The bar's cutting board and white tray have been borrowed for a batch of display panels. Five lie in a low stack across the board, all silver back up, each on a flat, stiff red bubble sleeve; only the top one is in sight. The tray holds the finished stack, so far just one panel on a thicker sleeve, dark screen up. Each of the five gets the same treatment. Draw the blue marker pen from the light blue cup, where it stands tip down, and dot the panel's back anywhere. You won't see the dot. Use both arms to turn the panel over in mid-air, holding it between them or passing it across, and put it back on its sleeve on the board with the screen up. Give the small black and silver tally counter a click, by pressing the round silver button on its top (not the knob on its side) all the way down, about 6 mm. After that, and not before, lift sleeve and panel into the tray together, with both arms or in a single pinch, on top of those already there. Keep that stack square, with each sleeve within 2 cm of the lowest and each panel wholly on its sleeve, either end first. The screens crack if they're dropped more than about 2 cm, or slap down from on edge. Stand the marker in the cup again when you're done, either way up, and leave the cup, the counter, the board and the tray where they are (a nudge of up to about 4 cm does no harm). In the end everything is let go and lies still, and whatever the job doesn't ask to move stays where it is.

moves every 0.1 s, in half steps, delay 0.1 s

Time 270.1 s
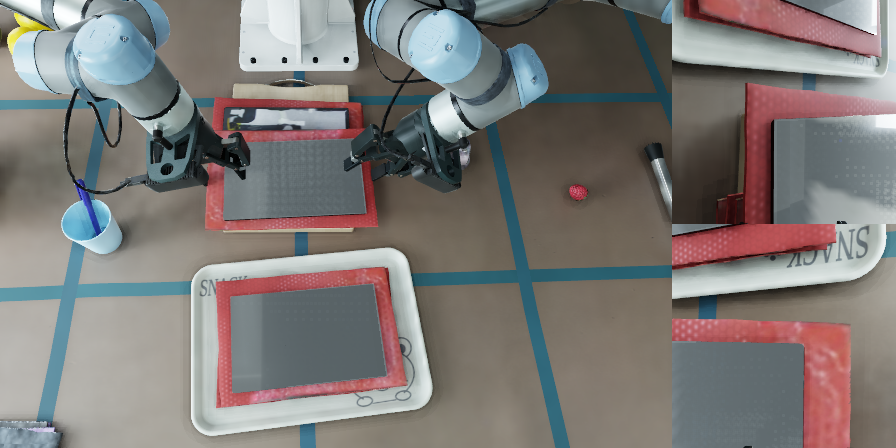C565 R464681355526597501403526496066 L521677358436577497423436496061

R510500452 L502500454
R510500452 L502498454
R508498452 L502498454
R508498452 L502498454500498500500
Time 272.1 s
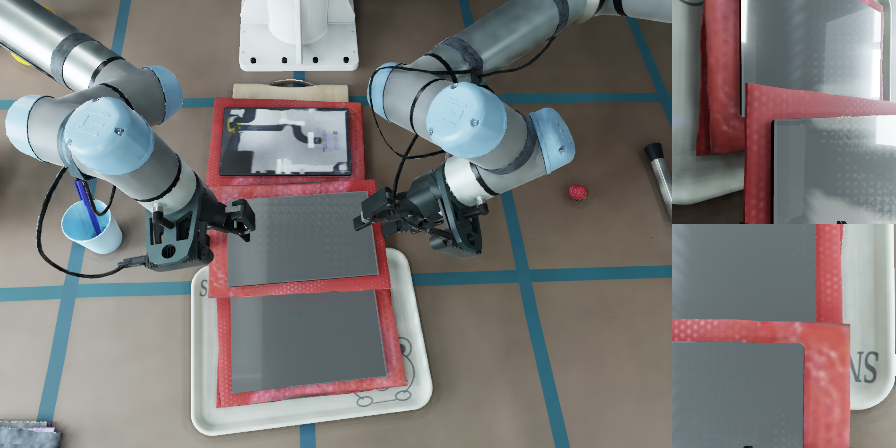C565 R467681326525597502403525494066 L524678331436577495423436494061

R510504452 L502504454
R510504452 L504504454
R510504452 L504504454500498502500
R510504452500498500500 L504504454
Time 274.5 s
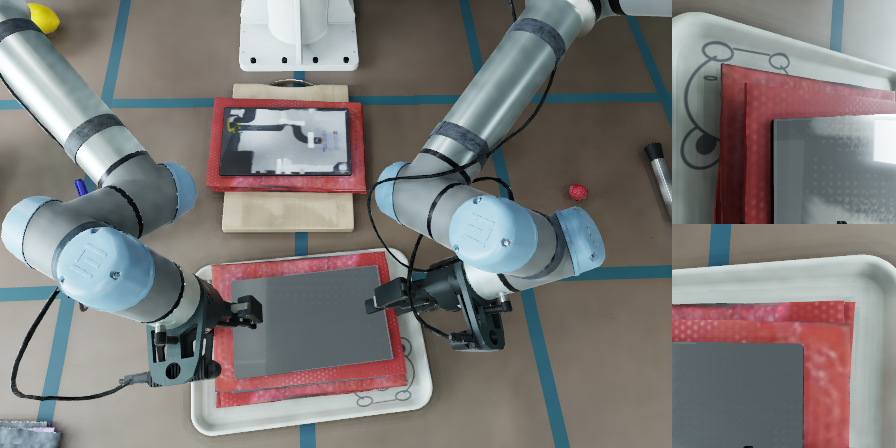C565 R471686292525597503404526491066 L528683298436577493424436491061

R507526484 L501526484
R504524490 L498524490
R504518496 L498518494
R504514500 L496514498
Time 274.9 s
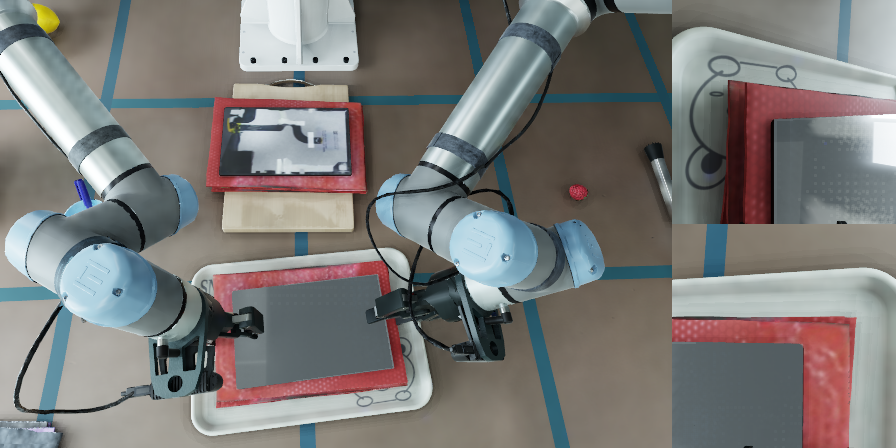C565 R471688289526597503404526491066 L529685296436577493424436491061

R500510502 L500510502
R496506502 L506506502
R490504502 L510504504
R486504501 L514504505
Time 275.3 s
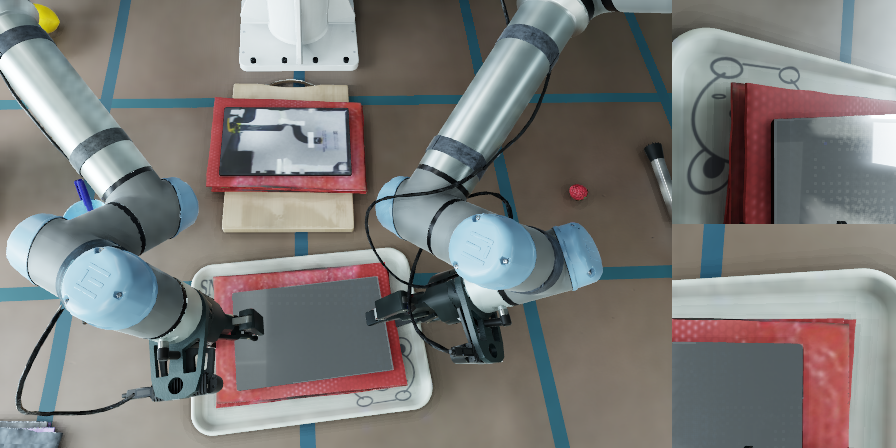C565 R471689289526597503404526491066 L529686296436577493424436491061

R484496501 L516496505
R482488499 L518488503
R482480499 L518480503
R484474497 L516472501
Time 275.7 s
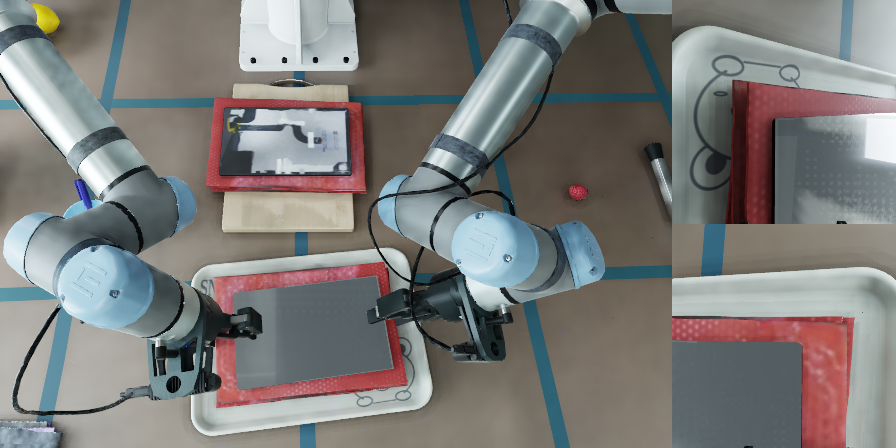C565 R470688289526596503404526490066 L530685297436576493424436492060

R486470499500498500475 L514470503
R488468502500498500475 L514468503
R488468506500500500475 L512468506
R488468508 L512468508
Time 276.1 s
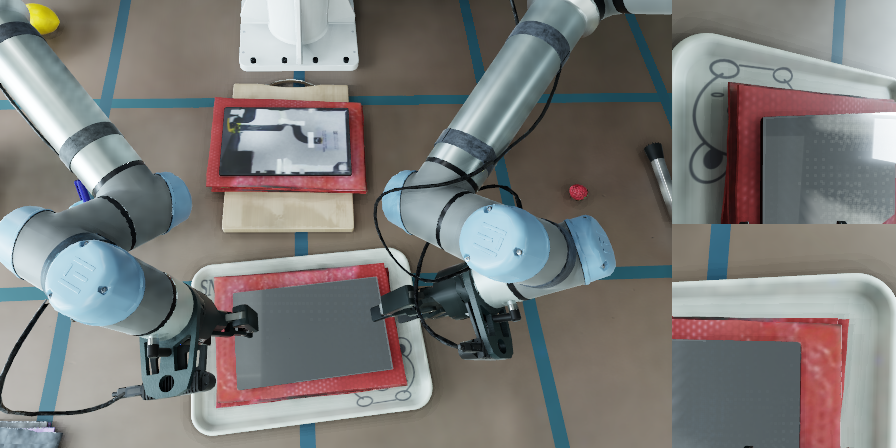C565 R470684290526596503404527489053 L530681297436576493424436492060

R488470510500500502487 L512468512
R488470512 L512468512
R490478510 L510478510
R490486506 L510486506
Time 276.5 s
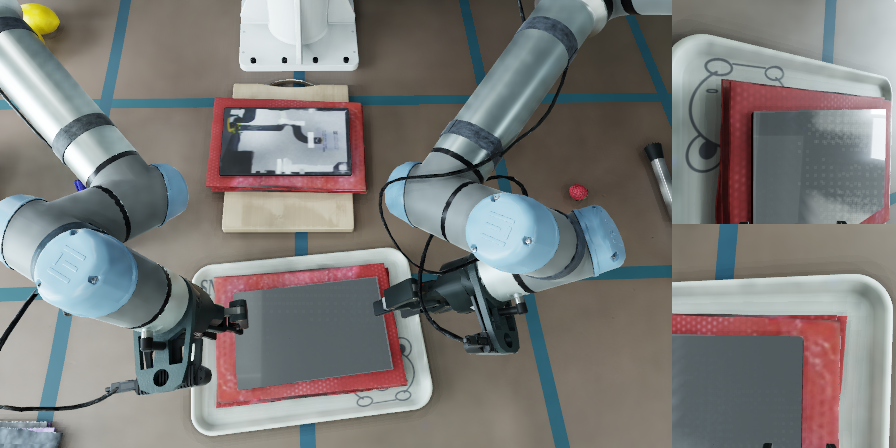C565 R469680291526597503404526489040 L531677298436576493424436492060

R492494504 L508494504
R492498502 L508498502
R492502500 L508500502
R492502500 L506502500
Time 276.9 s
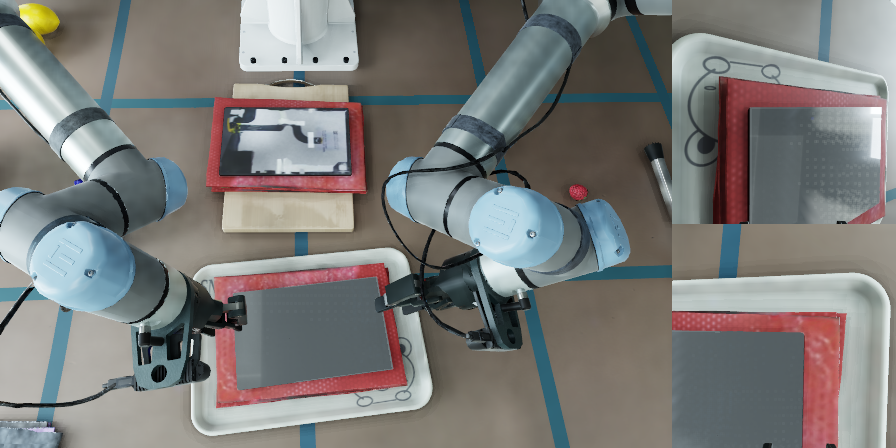C565 R469678291526597503404526489040 L531675299436577493424436491060

R494504500 L506502500
R496502500
R498502500
hold
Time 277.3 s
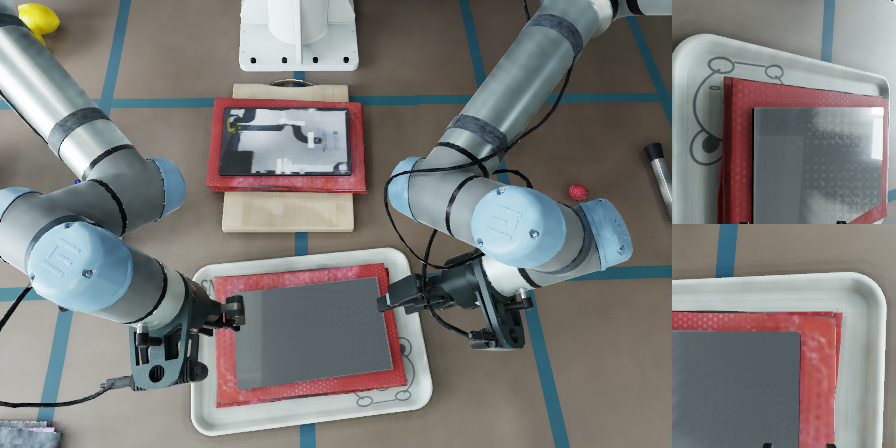C565 R468679291526597503404526489040 L532676299436577493424436491060

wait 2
R496500502
R486500511
R467500525500502504500
R446500542500504506500
R424496563500504510500
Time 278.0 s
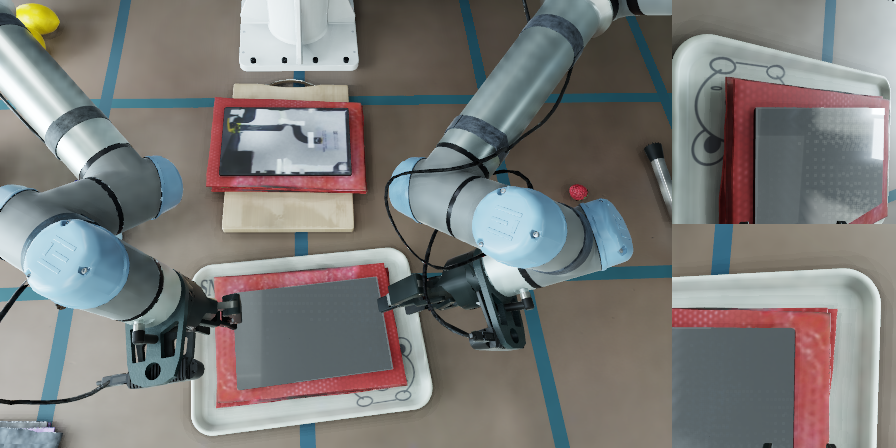C565 R466679293525597503404525490040 L532676299436577493424436491060

R403492584500504512500
R384484608499504514500
R369476629499504516500
R354464647499504518500
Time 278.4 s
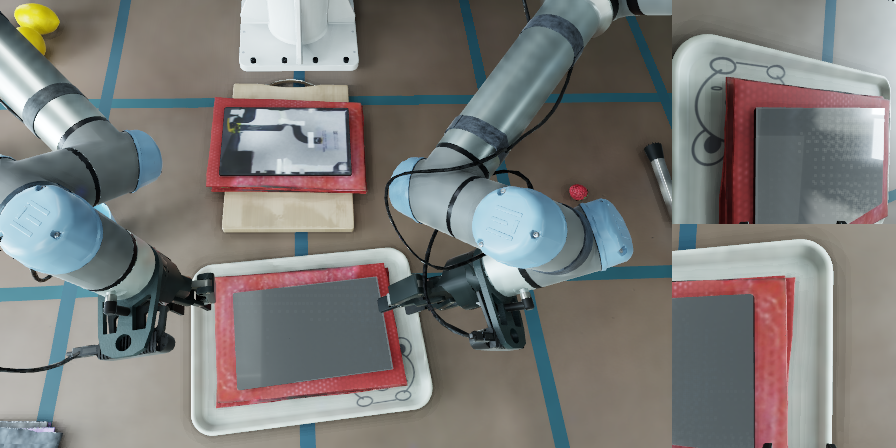C565 R453677303520598502402520492040 L532676299436577493424436491060

R346450660499504520500
R341436672499504520500
R341424678499504520500
R345416678499504520500
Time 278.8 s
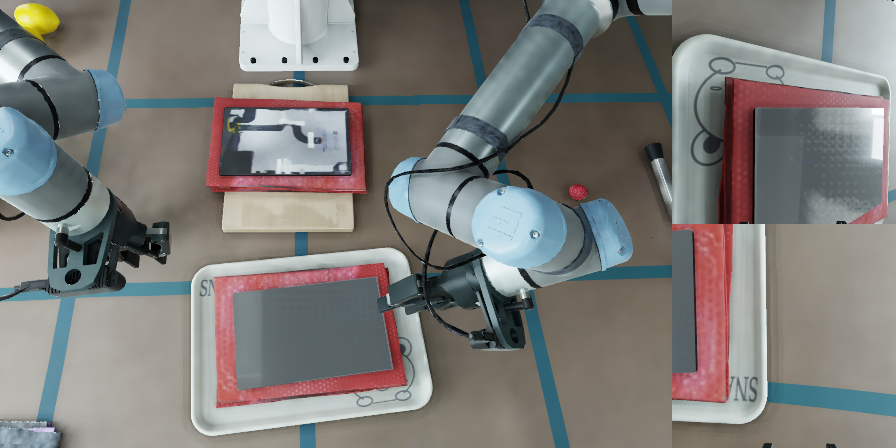C565 R434671321512599501401512494040 L532676299436577493424436491060

R353412673499504518500
R366412661499504518500
R385416644499502516500
R405428621500502512500
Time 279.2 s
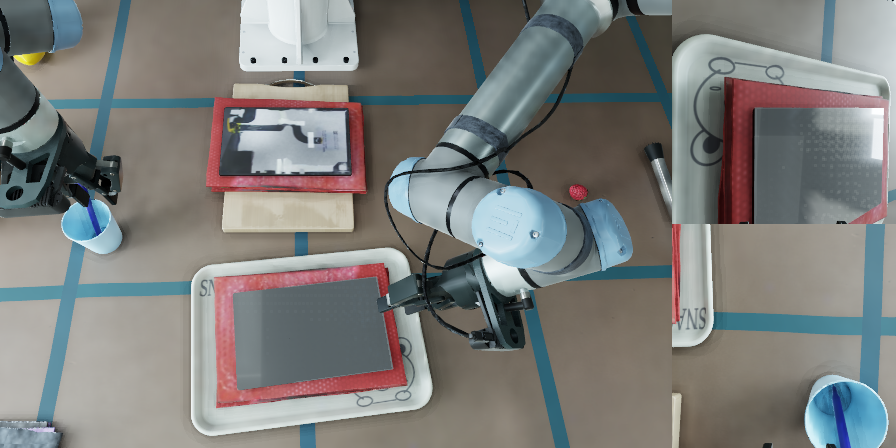C565 R416661341504600500400504496040 L532676299436577493424436491060

R433446590500500508500
R458464558
R477480535
R489490520
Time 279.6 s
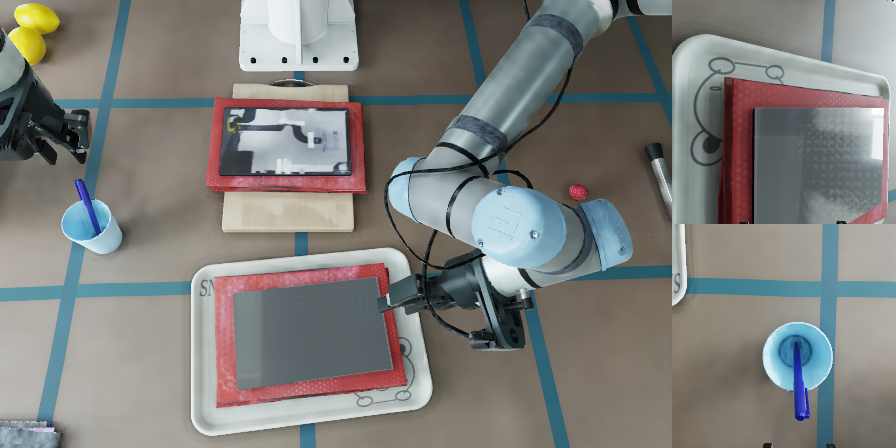C565 R408655351501600500400501496040 L532676299436577493424436491060

R498496510
R502498506
R502500504
R502500504
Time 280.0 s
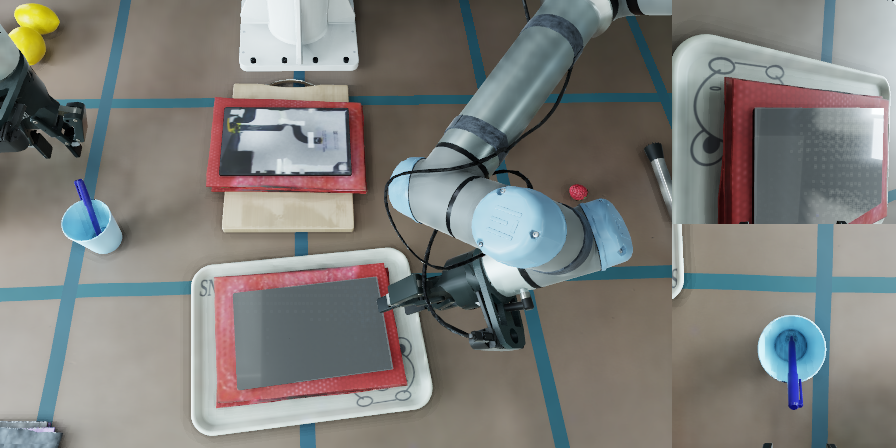C565 R408654352500600500400500496040 L532676299436577493424436491060

hold
hold
hold
hold
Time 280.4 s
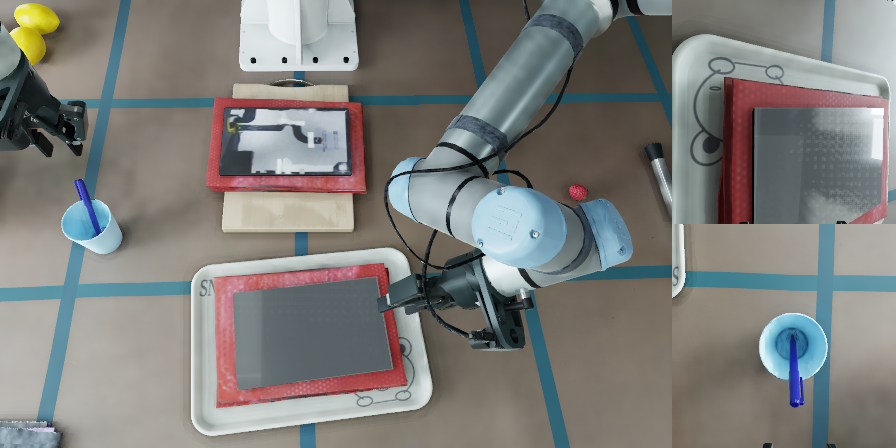C565 R408654353501600500400501496040 L532676299436577493424436491060

hold
R500510496 L498502506
R500520494 L498502512
R498530492 L497502518500500498500
R498538492 L499504524
R498540492500498500500 L499504526500502496500
R498542492 L497504528
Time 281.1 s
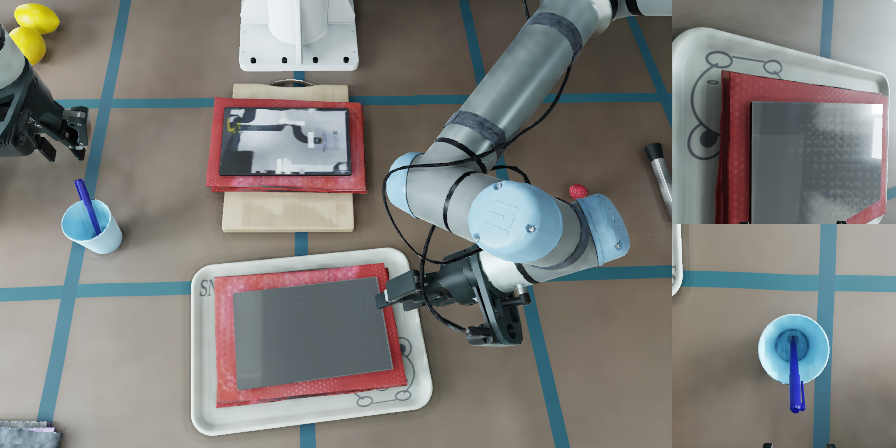C565 R408658352501600500400501496040 L531675301437577493424436491060

R498542492 L497504528
R498544492 L497504528500502496500
R498544490 L499504526
R496544490500498500500 L499504526
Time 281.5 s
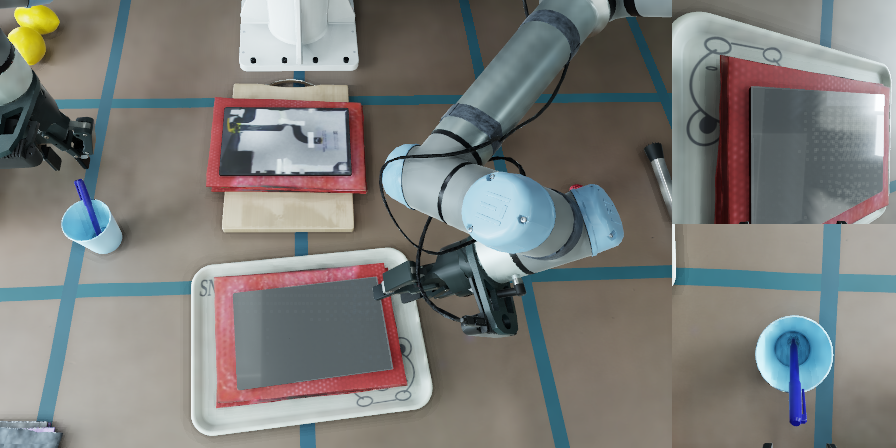C565 R408663351501600500400501495040 L531675304437578494423437492060

R498542488 L499504526500500496500
R499542486 L499506528
R499540484 L497506528
R501538482 L497504528500500496500
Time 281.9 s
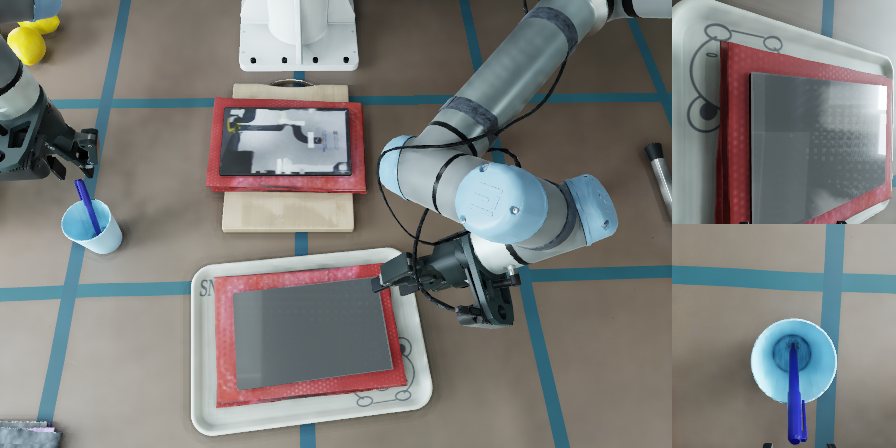C565 R407668350500600500400500494040 L530676307438579494422438492060

R501534482 L497504528
R503530482 L499504528500502496500
R503526484 L499504526
R503522486 L499504526500502496500
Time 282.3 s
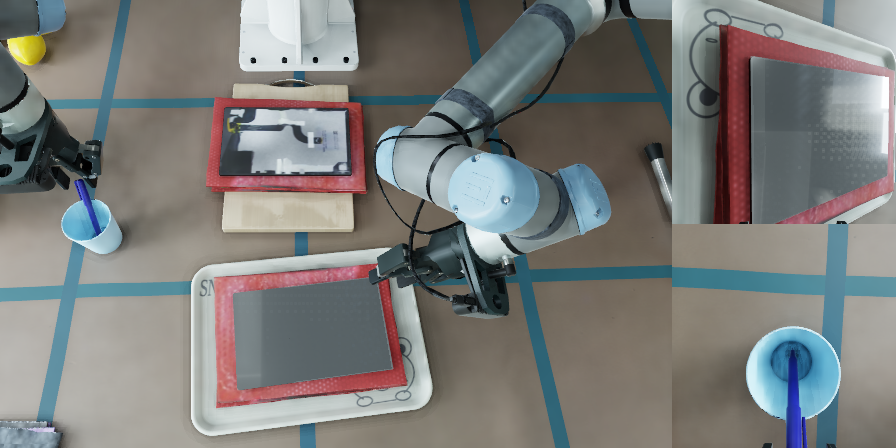C565 R408672348500600500400500494040 L529676310439579494421439492060

R500516490500500500460 L499504526
R500512492500500500460 L497504528500500496500
R500508496500500500460 L497504528
R500504496 L497504528500500496500
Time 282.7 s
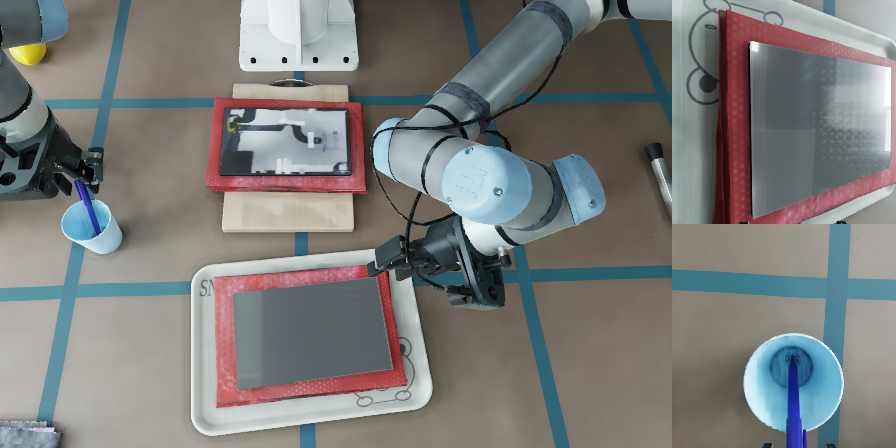C565 R408673346500600500400500494028 L529676313440580495420440493060

R502502498500500500472 L499504528
R502502498500500500488 L499504526500502496500
R502502498500500500488 L499504526
R500502500500500500488 L499504526500502496500
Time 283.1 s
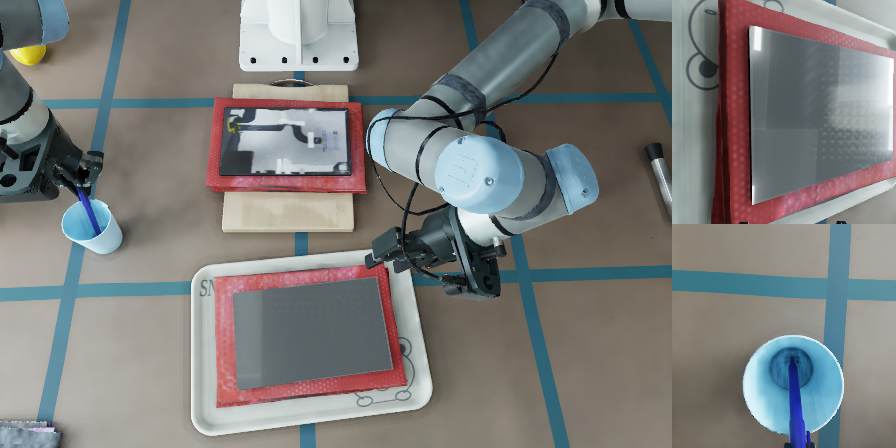C565 R408674346500600500400500494012 L528676316442581495419441493060

R500490500 L497504528
R500478500 L497504528500500496500
R500468500 L497504528
R500458500 L499504528500500496500
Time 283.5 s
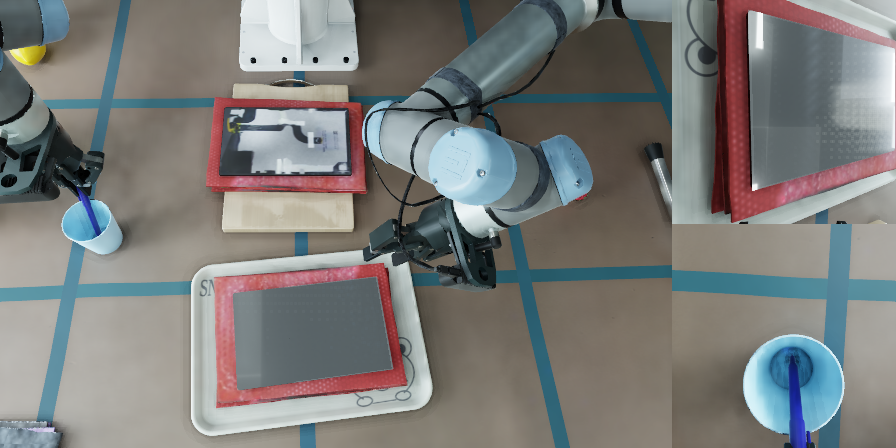C565 R408673346500600501400500494012 L528676320443582495419442493060

R498454498 L499504526
R498452500 L499504526500502496500
R498450500 L499504526
R498450500 L499504528500502496500
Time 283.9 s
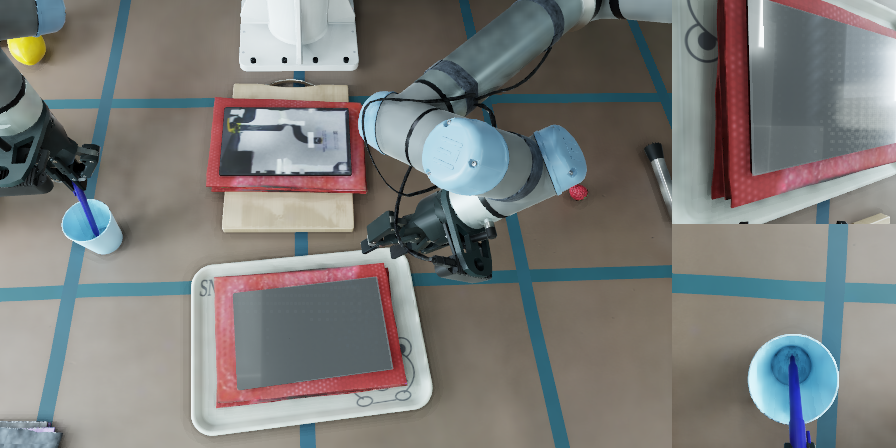C565 R408668346500600501400500494012 L527676323444583496418443494060

R498450498 L497504528
R500450498 L497504528500500496500
R500450498 L497504528
R500450500 L497504526500500496500
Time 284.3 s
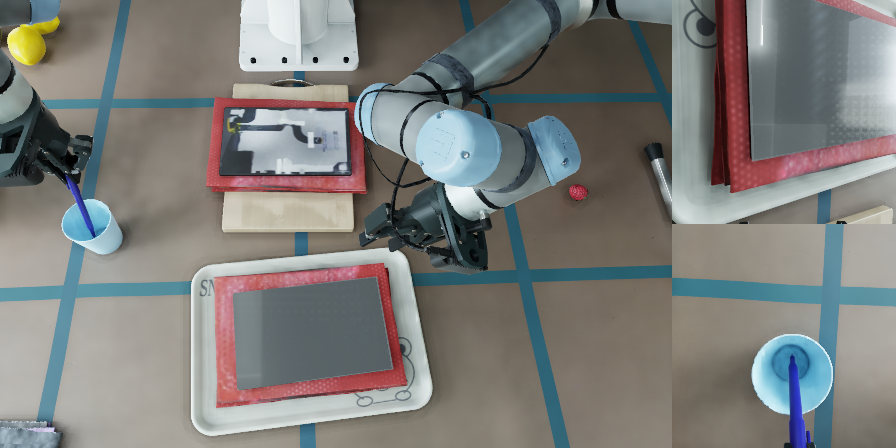C565 R408662346500600501400500494012 L527676326445583496417445494060

R498450500 L499504526
R498452500 L499504526500502496500
R498462500 L499504520
R498464500 L499504520
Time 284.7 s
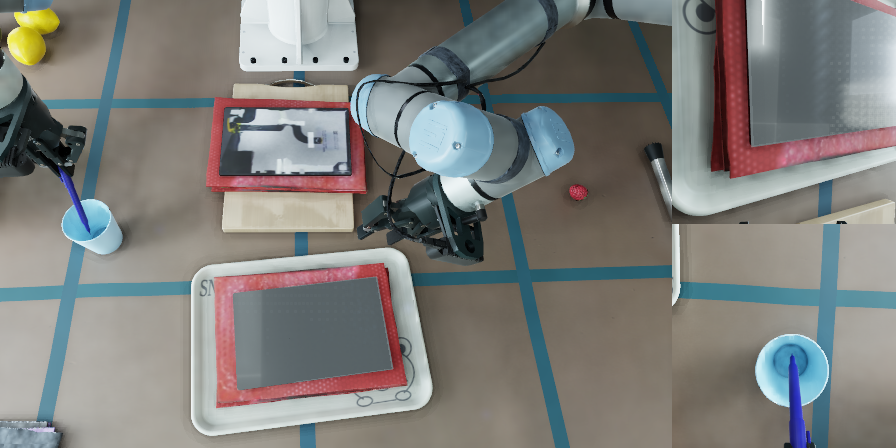C565 R408657346500600501400500494012 L526676329446584496416446494060

R500466500 L499504518500500496500
R500468498 L499504518
R500468498 L499504518
R498470498 L499504516
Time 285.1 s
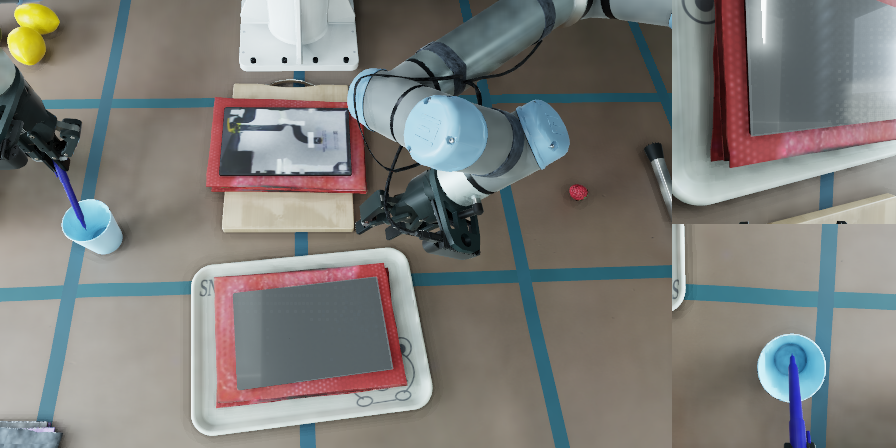C565 R408653346500600501400500494012 L526677331447585496416447494060

R498470500 L501504516500502498500
R498474500 L501504514
R498474500 L502504512
R498476500 L502504512
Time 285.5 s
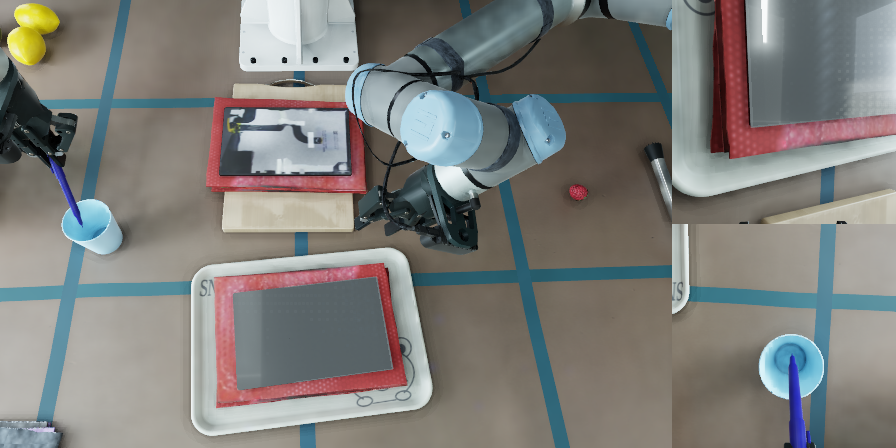C565 R408650346500600501400500494012 L526677333447585496415447495060

R498478500 L502502510
R500480500 L502502510500500498500
R500482500 L502502510
R500484500 L502502508
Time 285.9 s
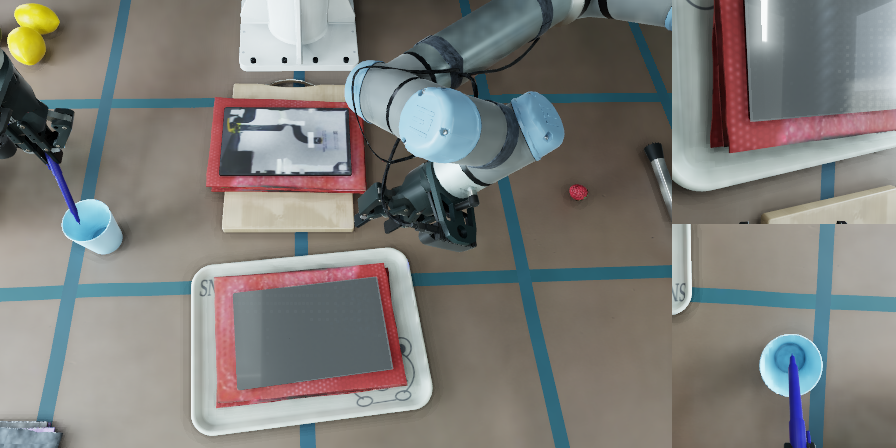C565 R408648346500600501400500494012 L525677334448585497415447495060

R498486498 L502504508
R498486498 L502504506
R498486498 L502504504
R498486500
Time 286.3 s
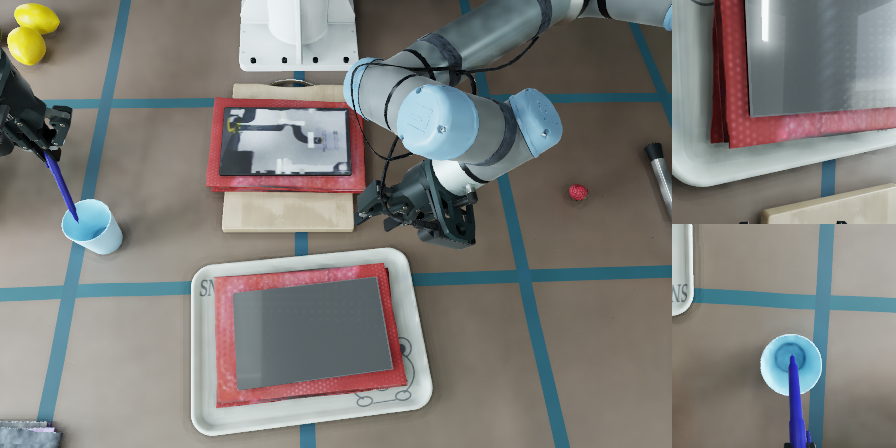C565 R408647346500600501400500494012 L525677335448585497415448495060

R500488500
R500488500
R500488500
R498488500
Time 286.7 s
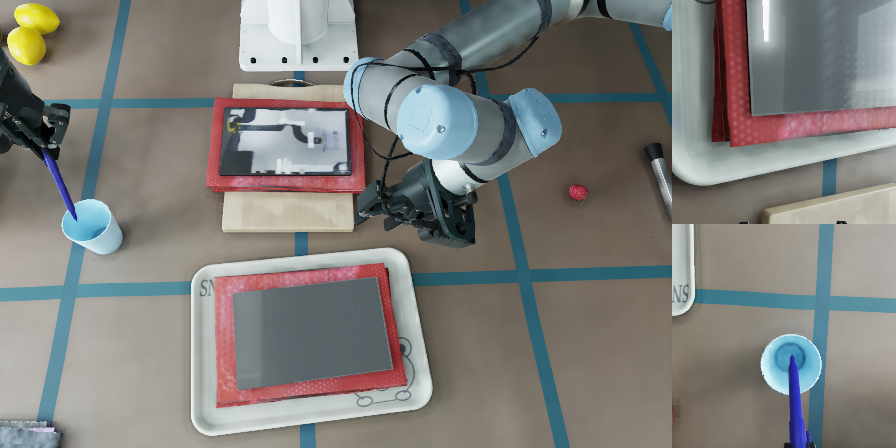C565 R408646346500600501400500494012 L526677335448585497415448495060

R498488500
R498488500
R498488500
R498488500
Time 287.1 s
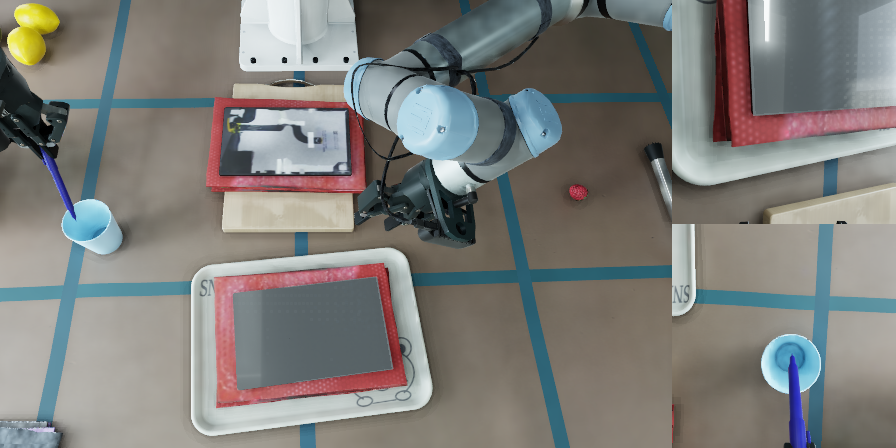C565 R408645346500600501400500494012 L526677335448585497415448495060

R498490500
R500492500
R500492500
R500494498
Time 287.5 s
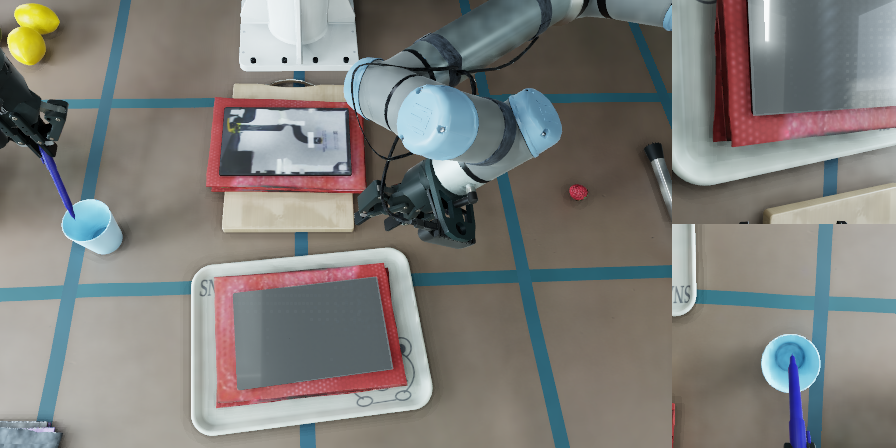C565 R408644346500600501400500494012 L526677335448585497415448495060

R498494498
R498496498
hold
hold
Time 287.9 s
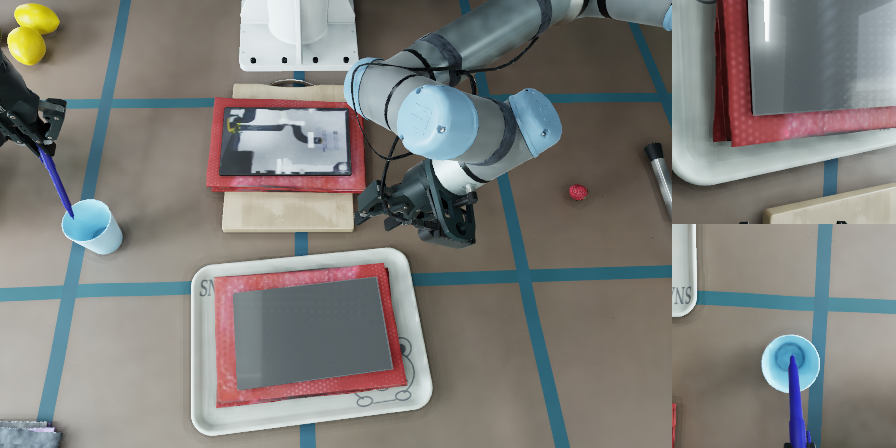C565 R408644346500600501400500494012 L526677335448585497415448495060

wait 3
R518508507
R563524524500500504490
R628546555
R697566595500500506490
R673558587
